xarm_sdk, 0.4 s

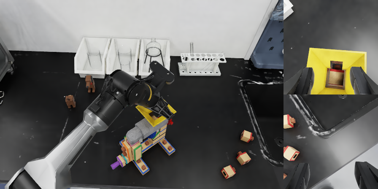R 237 -435 191, 46 -25 -85, -50 -87 -2, 50. L 393 -5 273, 48 -36 -80, -70 -70 -10, 41. Camera -1 24 766, 65 3 -76, 5 -100 0
right.set_servo_cartesian([236.7, -434.9, 190.7, -178.7, -31.6, -30.6])
right.set_gripper_position(429)
left.set_servo_cartesian([392.6, -4.9, 273.2, -172.5, -36.3, -49.5])
left.set_gripper_position(355)

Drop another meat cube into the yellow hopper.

right.set_servo_cartesian([236.6, -434.9, 190.6, -178.6, -31.6, -30.6])
left.set_servo_cartesian([405.0, -73.9, 334.7, -169.2, -51.0, -55.9])
left.set_gripper_position(431)
